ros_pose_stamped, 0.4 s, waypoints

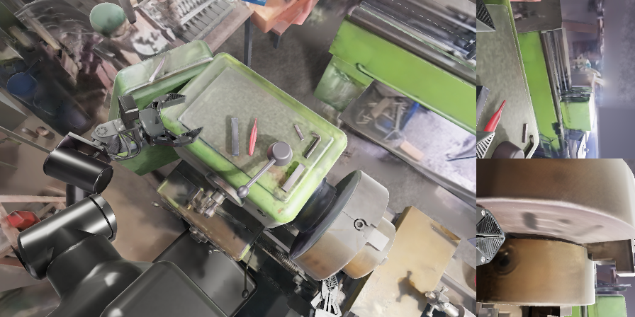R 362 -271 -127, 85 44 -28, 43 -90 -9, 0. L 372 341 134, 93 -25 -28, -26 -97 0, 103. Camera 220 16 794, 20 22 -96, 73 -68 0
right_pose: {position: {x: 0.3618, y: -0.2713, z: -0.1266}, orientation: {x: -0.785, y: -0.150, z: -0.576, w: 0.170}}
right_gripper: {position: 0.0000}
left_pose: {position: {x: 0.3724, y: 0.3405, z: 0.1340}, orientation: {x: 0.794, y: -0.103, z: 0.595, w: 0.077}}
left_gripper: {position: 0.1030}

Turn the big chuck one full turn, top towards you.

right_pose: {position: {x: 0.3653, y: -0.2700, z: -0.1157}, orientation: {x: -0.797, y: -0.149, z: -0.559, w: 0.171}}
